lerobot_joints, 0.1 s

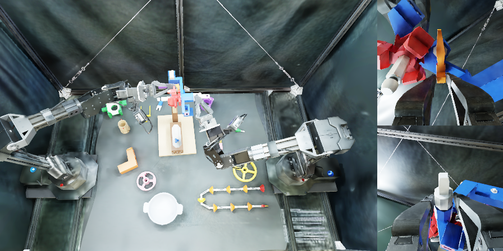R joints 4 4 23 -116 88 -154, 156 -53 386, 87 31 37, 38 3 -92, 24. L joints 40 -9 27 -113 38 -115, 209 27 375, 7 -100 1, 60 3 -80, 12. Camera -251 -6 1043, 43 -2 -90, -2 -100 2
{"right_j1.pos": 4.5, "right_j2.pos": 4.4, "right_j3.pos": 23.5, "right_j4.pos": -115.5, "right_j5.pos": 88.3, "right_j6.pos": -154.3, "right_grip.pos": 39, "left_j1.pos": 39.6, "left_j2.pos": -9.3, "left_j3.pos": 26.7, "left_j4.pos": -112.9, "left_j5.pos": 38.1, "left_j6.pos": -114.7, "left_grip.pos": 20}

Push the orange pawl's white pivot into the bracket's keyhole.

{"right_j1.pos": 4.5, "right_j2.pos": 4.4, "right_j3.pos": 23.5, "right_j4.pos": -115.5, "right_j5.pos": 88.3, "right_j6.pos": -154.3, "right_grip.pos": 30, "left_j1.pos": 39.1, "left_j2.pos": -8.8, "left_j3.pos": 26.0, "left_j4.pos": -113.5, "left_j5.pos": 37.2, "left_j6.pos": -115.4, "left_grip.pos": 0}
